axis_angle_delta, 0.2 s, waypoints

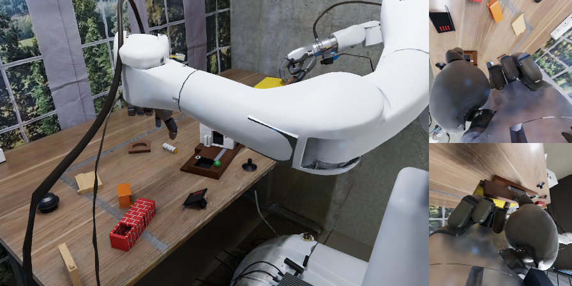R 389 -216 176, -2 51 -86, -100 -6 -1, 9, tips -63 -151 225, -62 -168 225, -38 -144 129, -10 -143 128, 2 -156 117. L 456 361 201, 0 1 -100, 94 -34 0, 63, tips -73 127 224, -72 203 225, -30 148 125, -9 148 127, 6 160 114. Camera -58 863 550, 51 -71 -48, -81 -58 0

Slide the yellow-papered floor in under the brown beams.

right position: -1.2 3.6 0.3; rotation: 0.10 -0.13 0.99 2.9; gripper: 0.0; thumb: 0.0 0.0 0.0; index: 0.0 0.0 0.0; middle: 0.0 0.0 0.0
left position: 0.0 0.0 0.0; rotation: -0.98 0.14 -0.13 0.1; gripper: 6.6; thumb: 0.0 0.0 0.0; index: 0.0 0.0 0.0
